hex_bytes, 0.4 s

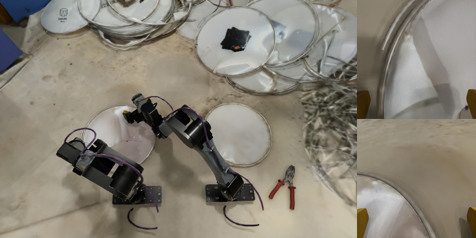R -209 942 555, -66 33 67, 73 12 67, 93. L -368 940 308, -19 85 49, 64 -26 72, 92. Camera 966, 1 89 46, 100 -1 0

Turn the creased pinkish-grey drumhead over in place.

7F971680084C7FA8000007D188781C7B37EE805006
